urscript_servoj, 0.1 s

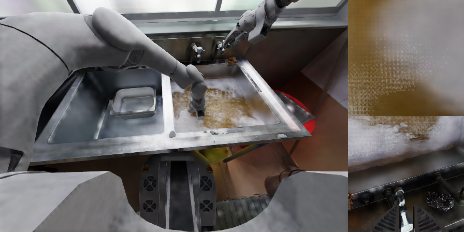R joints 89 2 155 -77 4 34 -39, 702 -270 172, 54 30 -79, -2 94 34, 19. L joints -42 -4 131 -76 -4 -4 -39, 459 -145 -196, 11 -19 -98, -9 98 -20, 39. Base. Head 0 57. Camera 44 25 449, 55 0 -84, 0 -100 0
servoj([1.5469, 0.0391, 2.7110, -1.3390, 0.0758, 0.5921, -0.6864]) # right
rq_move(216) # right
servoj([-0.7291, -0.0640, 2.2809, -1.3300, -0.0654, -0.0689, -0.6756]) # left
rq_move(172) # left
set_base([0.000, 0.000, 0.0000])
set_head([0.0000, 0.9989])

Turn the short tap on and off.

servoj([1.5473, 0.0367, 2.7104, -1.3390, 0.1027, 0.6104, -0.6762]) # right
rq_move(214) # right
rq_move(169) # left
set_head([0.0000, 0.9976])
